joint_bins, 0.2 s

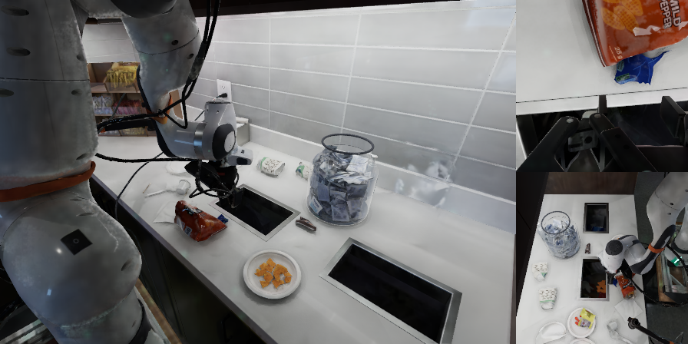R joints 9 9 17 -145 -7 155 34, 409 210 59, 0 0 -100, 5 100 0, 55. Camera 16 -346 574, 60 62 -50, 72 -70 -1

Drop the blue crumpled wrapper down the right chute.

128 128 128 128 128 128 128 159
